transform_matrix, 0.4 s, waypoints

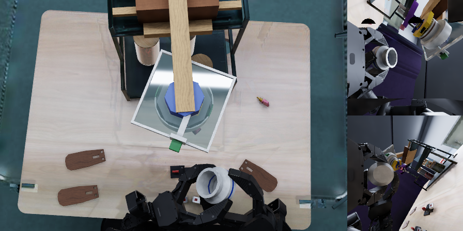R 221 -36 217, 62 73 27, -53 65 -55, 84. L 218 -58 221, 49 -80 36, -84 -32 43, 84. Camera 167 53 1206, 20 1 -98, 6 -100 0
right matrix: 0.579 -0.526 0.623 0.221 -0.198 0.650 0.733 -0.036 -0.791 -0.548 0.272 0.217; gripper: 0.084
left matrix: 0.231 -0.842 0.488 0.218 0.513 -0.320 -0.796 -0.058 0.826 0.435 0.358 0.221; gripper: 0.084

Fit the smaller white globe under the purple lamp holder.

right matrix: 0.579 -0.526 0.623 0.220 -0.198 0.650 0.733 -0.036 -0.791 -0.548 0.272 0.218; gripper: 0.081
left matrix: 0.232 -0.841 0.489 0.218 0.512 -0.322 -0.796 -0.058 0.827 0.435 0.356 0.220; gripper: 0.070
